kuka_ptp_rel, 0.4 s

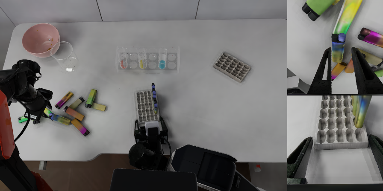R joints 69 127 -42 -51 -55 32, 277 10 14, 92 14 -36, 14 -99 -1, 77. L joints 9 111 -76 54 -2 -65, 295 362 55, -1 -3 -100, 96 -29 0, 25. Camera 8 -15 868, 40 5 -92, 3 -100 -4

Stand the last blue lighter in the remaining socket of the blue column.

R: PTP_REL {A1 0.07, A2 -0.02, A3 0.03, A4 0.04, A5 -0.05, A6 0.06}
R: GRIP(66.0)
L: PTP_REL {A1 -0.04, A2 0.54, A3 5.57, A4 -6.01, A5 -0.51, A6 1.00}
L: GRIP(31.3)
